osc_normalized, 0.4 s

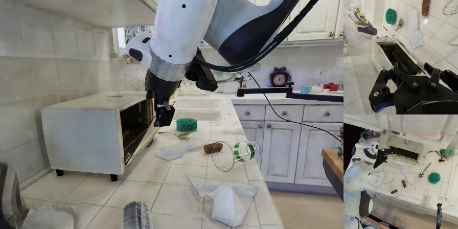R 647 93 182, 47 -54 -70, -47 52 -71, 88. Camera 420 588 301, 32 -92 -23, -95 -32 -3

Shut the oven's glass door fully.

[0.226, 0.032, 0.075, -0.008, -0.004, 0.080, -1.00]
